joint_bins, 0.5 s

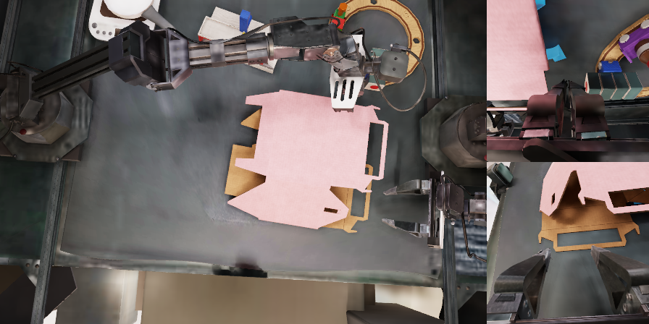R joints 95 12 69 103 -65 -3, -158 -290 46, 5 89 -45, 99 -11 -11, 51. L joints 9 58 -61 -7 65 17, 79 -211 86, -6 -48 -87, 99 -13 0, 0. Camera -259 20 928, 20 0 -98, 6 -100 1

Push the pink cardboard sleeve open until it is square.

138 142 129 138 125 128 187 127 129 126 129 127 125 0
